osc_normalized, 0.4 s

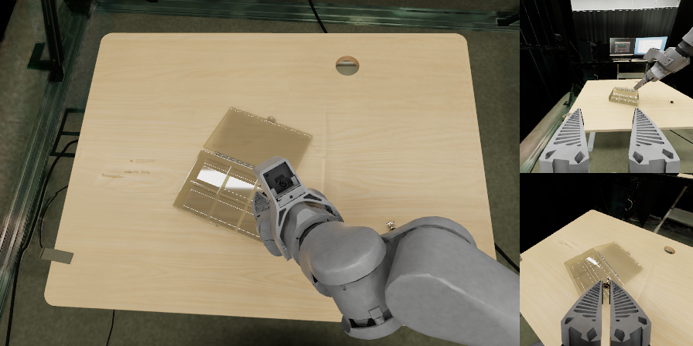R 611 70 103, 49 32 -81, 56 -83 1, 16. L 337 256 182, 93 -2 -36, -2 -100 -1, 119. Camera 392 23 783, 35 9 -93, 6 -100 -7

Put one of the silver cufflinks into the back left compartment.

[0.171, 0.473, -0.049, 0.059, -0.074, -0.073, 0.84, 0.000, 0.000, 0.000, 0.000, 0.000, 0.000, -0.98]
